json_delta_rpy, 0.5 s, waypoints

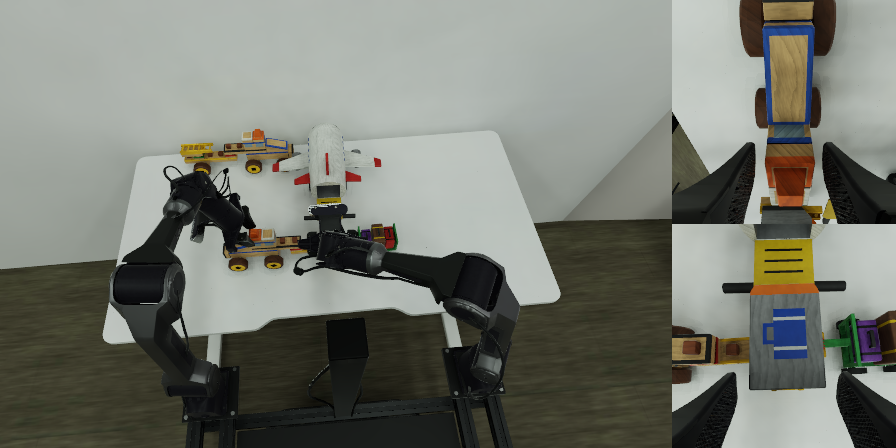R 298 4 157, 53 -1 -85, -3 -100 0, 67. L 339 209 138, -1 -34 -94, 100 -1 -1, 45. Camera -145 19 1007, 50 -3 -87, -7 -100 -1

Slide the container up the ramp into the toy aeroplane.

{"right": {"position": {"x": -0.7, "y": -1.9, "z": 3.9}, "rotation": {"roll": 0.6, "pitch": 0.3, "yaw": 0.4}, "grip": 0.68}, "left": {"position": {"x": -0.6, "y": -0.5, "z": 0.2}, "rotation": {"roll": -0.1, "pitch": 0.1, "yaw": -0.1}, "grip": 0.46}}
